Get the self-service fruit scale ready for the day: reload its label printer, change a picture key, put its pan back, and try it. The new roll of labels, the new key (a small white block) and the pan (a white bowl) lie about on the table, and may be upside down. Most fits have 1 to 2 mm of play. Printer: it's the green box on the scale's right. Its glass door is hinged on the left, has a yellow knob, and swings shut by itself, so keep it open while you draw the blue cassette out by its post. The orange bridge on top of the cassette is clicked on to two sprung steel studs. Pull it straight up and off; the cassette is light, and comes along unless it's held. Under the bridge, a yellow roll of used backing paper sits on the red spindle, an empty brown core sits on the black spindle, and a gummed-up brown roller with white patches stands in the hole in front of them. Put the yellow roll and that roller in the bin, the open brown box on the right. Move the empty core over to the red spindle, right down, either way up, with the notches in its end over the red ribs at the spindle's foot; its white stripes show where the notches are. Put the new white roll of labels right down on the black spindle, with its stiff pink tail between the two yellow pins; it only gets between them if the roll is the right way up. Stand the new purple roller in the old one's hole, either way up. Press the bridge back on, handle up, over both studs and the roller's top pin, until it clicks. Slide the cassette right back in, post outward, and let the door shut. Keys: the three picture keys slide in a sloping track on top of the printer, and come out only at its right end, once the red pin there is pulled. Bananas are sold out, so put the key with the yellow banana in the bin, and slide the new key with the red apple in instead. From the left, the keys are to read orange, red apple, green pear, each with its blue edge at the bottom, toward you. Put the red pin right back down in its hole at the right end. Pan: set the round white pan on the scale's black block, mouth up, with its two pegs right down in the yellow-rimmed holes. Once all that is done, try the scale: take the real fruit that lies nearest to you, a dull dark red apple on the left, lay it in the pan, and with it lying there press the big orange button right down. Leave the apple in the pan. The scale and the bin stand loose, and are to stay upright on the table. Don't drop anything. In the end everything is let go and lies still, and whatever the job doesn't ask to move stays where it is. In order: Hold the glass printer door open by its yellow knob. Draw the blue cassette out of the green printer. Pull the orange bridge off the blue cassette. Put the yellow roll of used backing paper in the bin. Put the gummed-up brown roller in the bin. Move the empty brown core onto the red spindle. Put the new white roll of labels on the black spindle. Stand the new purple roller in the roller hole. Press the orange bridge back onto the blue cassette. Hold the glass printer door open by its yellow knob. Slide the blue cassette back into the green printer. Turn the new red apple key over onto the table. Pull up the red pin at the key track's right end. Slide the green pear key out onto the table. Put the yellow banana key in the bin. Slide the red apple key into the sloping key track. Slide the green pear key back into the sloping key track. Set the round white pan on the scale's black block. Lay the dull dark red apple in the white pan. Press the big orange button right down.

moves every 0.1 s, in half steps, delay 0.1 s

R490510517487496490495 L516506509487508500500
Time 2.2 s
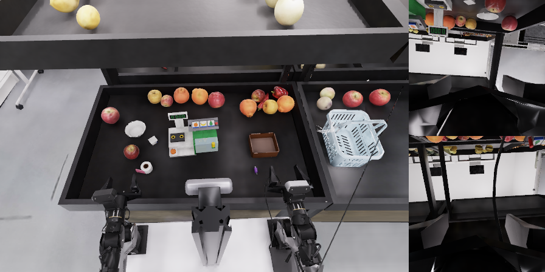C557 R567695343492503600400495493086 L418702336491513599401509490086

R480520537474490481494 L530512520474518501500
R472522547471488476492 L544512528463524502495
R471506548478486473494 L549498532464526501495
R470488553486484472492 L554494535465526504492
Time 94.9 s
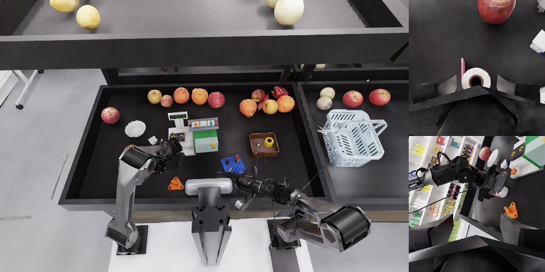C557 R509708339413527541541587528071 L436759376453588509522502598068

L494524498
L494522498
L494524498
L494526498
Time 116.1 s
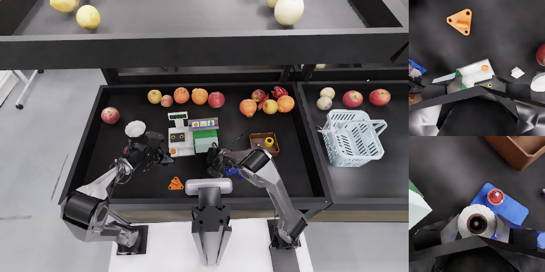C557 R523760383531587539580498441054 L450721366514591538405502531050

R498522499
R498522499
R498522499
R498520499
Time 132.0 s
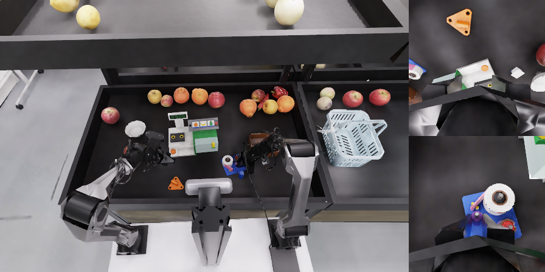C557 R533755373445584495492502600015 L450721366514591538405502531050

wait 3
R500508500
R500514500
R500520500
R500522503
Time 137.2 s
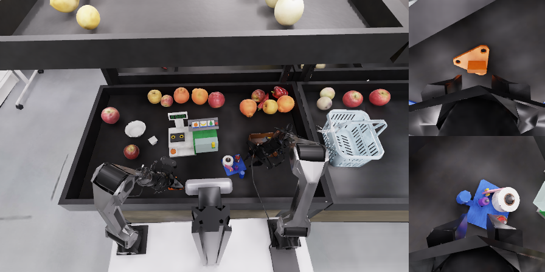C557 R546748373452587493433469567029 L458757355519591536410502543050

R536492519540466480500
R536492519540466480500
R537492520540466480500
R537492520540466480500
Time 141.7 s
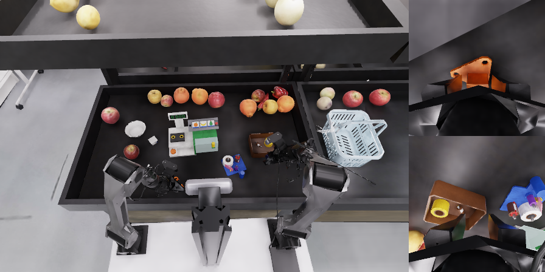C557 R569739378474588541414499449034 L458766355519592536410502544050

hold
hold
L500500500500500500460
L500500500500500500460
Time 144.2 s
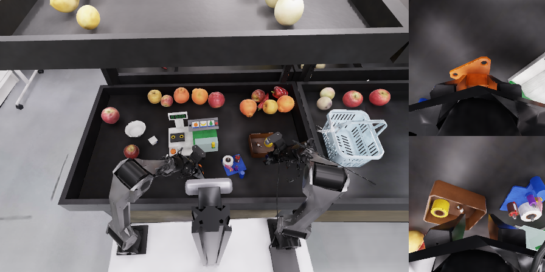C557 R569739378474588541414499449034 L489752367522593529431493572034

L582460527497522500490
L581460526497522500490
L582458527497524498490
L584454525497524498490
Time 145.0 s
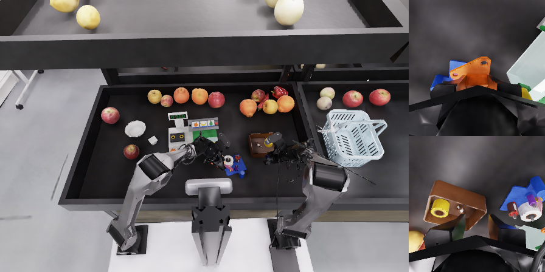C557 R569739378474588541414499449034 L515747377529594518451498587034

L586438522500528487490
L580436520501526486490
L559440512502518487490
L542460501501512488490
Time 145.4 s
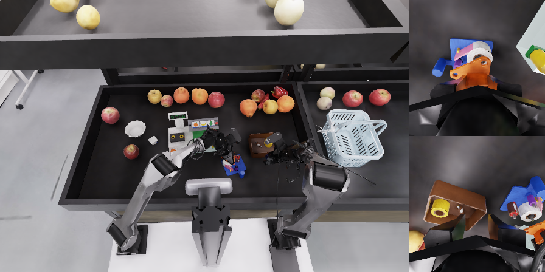C557 R569739378474588541414499449034 L526746382535593513463501593034

L533476500503510490490
L530482500503508490490
L526470499503506490490
L523460502506502489490
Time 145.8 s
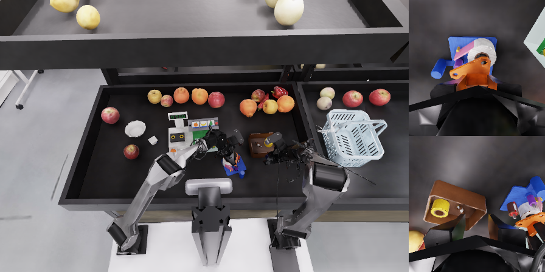C557 R569739378474588541414499449034 L528752382536593509467503594034

L522454504506502489490
L522456504506500489490
L519460502506500489490
L519464502504500491490
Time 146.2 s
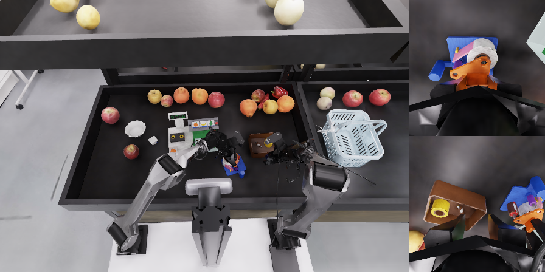C557 R569739378474588541414499449034 L529753382537592510467503594034

L516470499504500491490
L514472495503502492490
L512472494502502494490
L510470493
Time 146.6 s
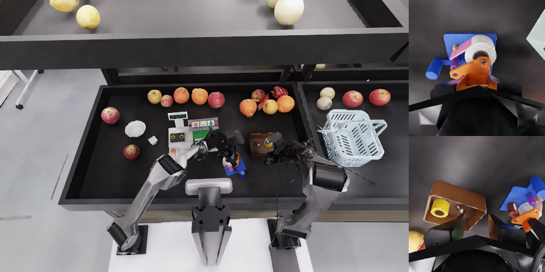C557 R569739378474588541414499449034 L530753383539591512467501594034

L509470492
L509470492
L509470492
L509470492
L509472492
L508474493
L505474496
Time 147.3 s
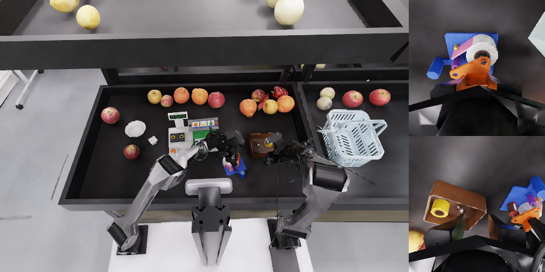C557 R569739378474588541414499449034 L531753382539592511468503595034

L503476502
L502480507
L501490506
L499498504
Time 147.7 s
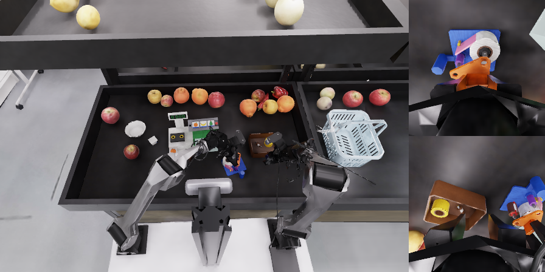C557 R569739378474588541414499449034 L531750382540591511468502595034

L499498504
L499498504
L499498504
L499498504
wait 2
L500504503
L499512502
L502510501
L499516502
L499522502500498503490
L497522500
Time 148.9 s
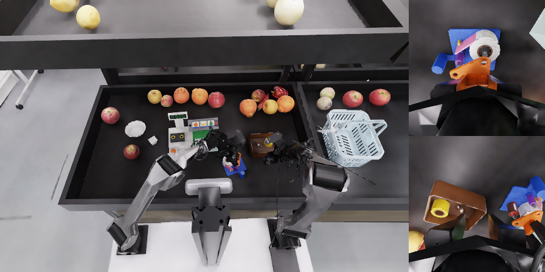C557 R569739378474588541414499449034 L531750382540591511468502595034

L497528500
L495530504
L493528502
L494524501
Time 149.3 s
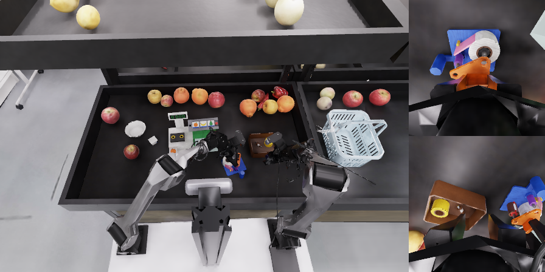C557 R569739378474588541414499449034 L531752382540591511468502595034

L494520501
L496518502
L496518502
L496518502
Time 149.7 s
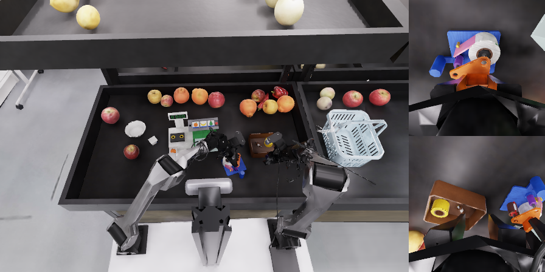C557 R569739378474588541414499449034 L531753382540591511468502595034

L496514499
L497510500
L497504500
hold
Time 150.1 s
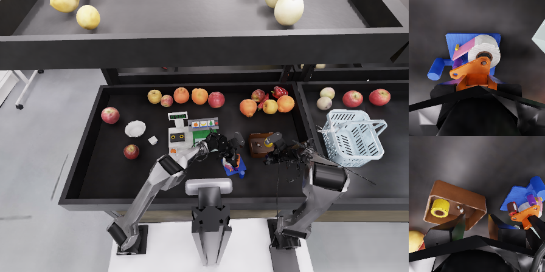C557 R569739378474588541414499449034 L531754382540591512467502594034

hold
L498508499
L498514499
L498516499
L498522499
L498526499
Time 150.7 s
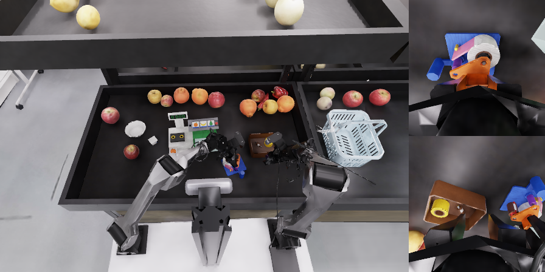C557 R569739378474588541414499449034 L531754382540591512467502594034

L500530497
L498530496
L498528496
L498528493
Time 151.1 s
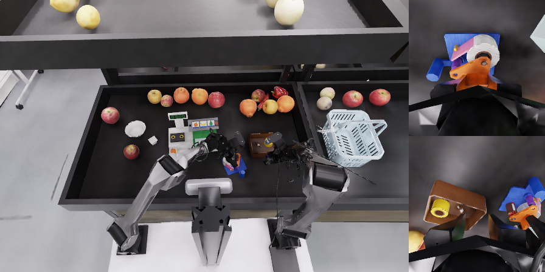C557 R569739378474588541414499449034 L531754383540590514467500595034

L496528492
L496528492
L496528492
L496526492
L498518493
L498512493
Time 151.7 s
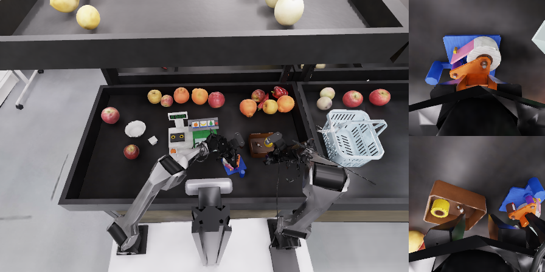C557 R569739378474588541414499449034 L531756383540591513467501594034

L498512493
L498512493496500502516
L498512493496500502516
L498512493496500502514
L500502493
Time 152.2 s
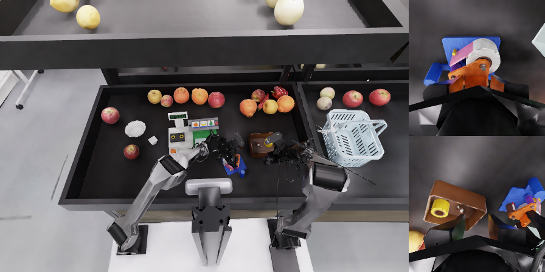C557 R569739378474588541414499449034 L531757383540591513467501594048

L502502491
L502504491
L502502491
R512508494498496486500 L499472492
R523516490496494469500 L498442493
R523516490496494472500 L498442493
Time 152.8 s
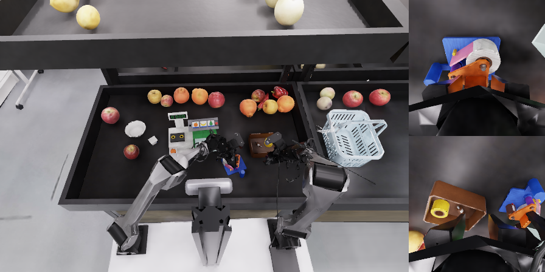C557 R570740377478589539415503447034 L530758382538592511467503594049

R530518490500494467500 L486420509504490498500
R536520489503490462500 L475396526510478493500
R533514492505492466500 L477402530512478491500
R537514498514488465500 L467406540513472490494
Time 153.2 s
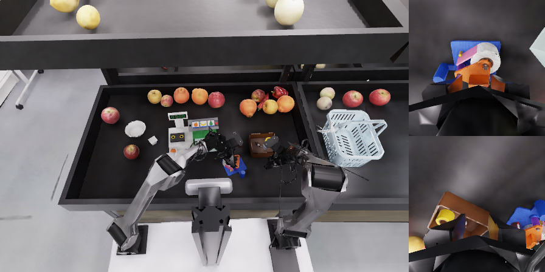C557 R573743374490592537418514444034 L527752380536593510462505593049

R542514501522484464500 L456410549513466490494
R535512506529478462500 L446412552514460488493
R525506514532472461500 L446412555514460488500
R506502519534464465500 L446420555515458486500
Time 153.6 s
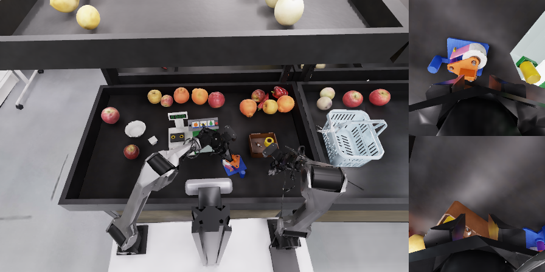C557 R578747371503590543426531440034 L520744384535592518447504585041

R490500523534460468500 L444428555516458489500
R466500519534462491500 L438442556517454488500
R448504513531464508500 L434450558517452488500
R436506505524470531500 L456454549517468490500
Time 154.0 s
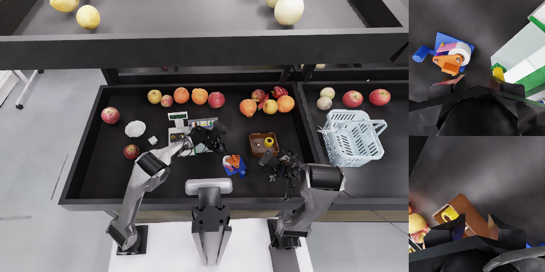C557 R576748371503582558444549433034 L511739387533590527427506568039

R433504500517472540500 L463458552516480495500
R433502492508476549500 L468458556520490497500
R430500487503478552500 L466458555520492497500
R430500480498478553500 L468460553518492499500
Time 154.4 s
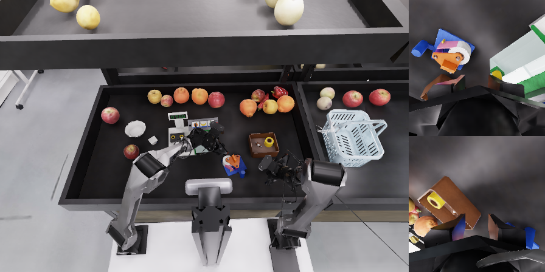C557 R568750369480577560442540429034 L511739387532590529423507564039

R430498473492476554500 L466460555518492499500
R431496468488474553500 L466458555518492499500
R432494467486472552500 L468460553517494498500
R436490465483470550500 L468460553517494498500
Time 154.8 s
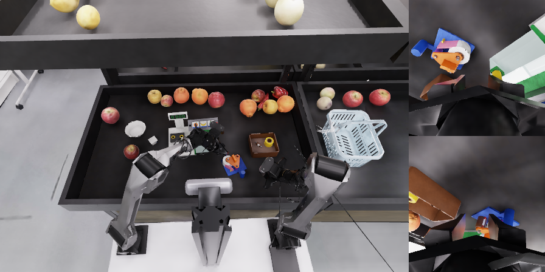C557 R561751364457574551442521421034 L511738387532590529423507563039

R437488460480468547500 L466460555518494499500
R436498472483472540500 L466460555517494498500
R436508485489478532500 L466460555517494498500
R439512494495486526500 L466460555518494499500
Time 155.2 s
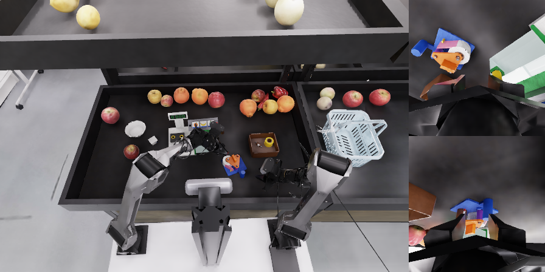C557 R555752361441571538450504414034 L511738387532590529423507563039

R450504497499490522500 L466460555517492498500
R458500503501492518500 L466460555517492498500
R461498506504494515500 L466460555518494499500
R461498506504494515500 L466460555517494498500
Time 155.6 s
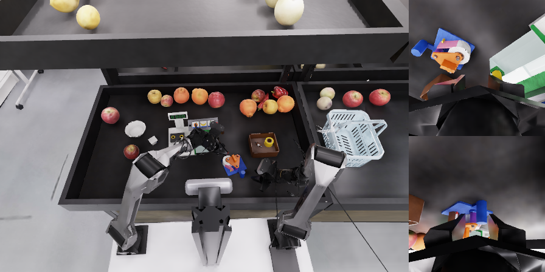C557 R551756361438570535451500413034 L511738387532590529423507563039

R461496506504494515500 L466460555517494498500
R464496505504494515500 L466460555518494499500
R464496505504494515500 L466460555517492498500
R464498505504494515500 L466460555517492498500
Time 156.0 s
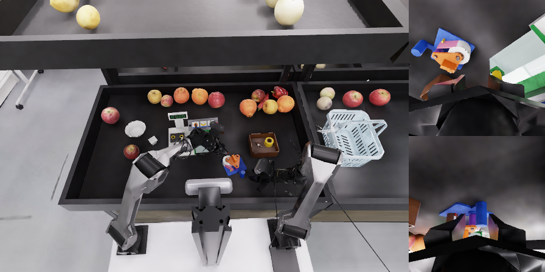C557 R548757362438570535451500413035 L511738387532590529423507563039

R468494503506494515500 L466460555518494499500
R472488501506494515500 L466460555517494498500
R474484501506494515500 L466460555517494498500
R474484498504494515500 L466460555518494499500
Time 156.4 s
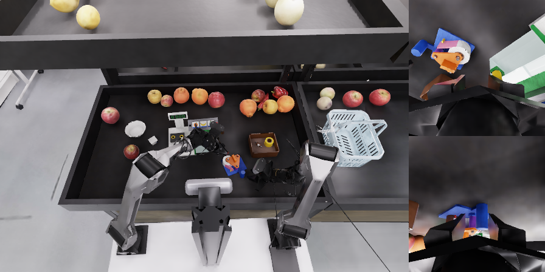C557 R548759363438570535450500413035 L511738387532590529423507563039

R474484498504494515500 L466460555517492498500
R474484498504494515500 L468460553517492498500
R478486499505494514500 L466460555517494498500
R484488498503494510500 L466460555517494498500
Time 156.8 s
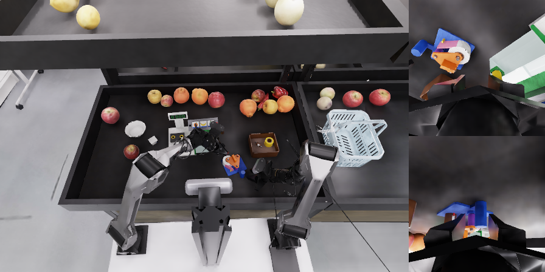C557 R546758363435568535451499413035 L511738387532590529423507563039

R491492498504496505500 L466460555518494499500
R496496499 L466460555517492498500
L466460555517492498500
L466460555518494499500
